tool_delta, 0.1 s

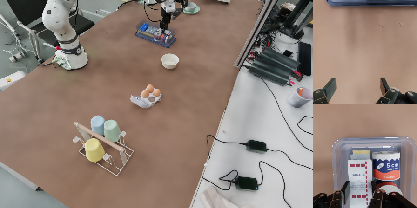R 96 774 1266, 0 100 0, -49 -1 -87, 43. L 201 716 1463, -1 100 0, -88 -1 48, 80. Camera 848, 3 81 59, 100 -4 0

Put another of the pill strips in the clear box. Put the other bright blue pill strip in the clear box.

R500500500500500500466 L499500500500499500499
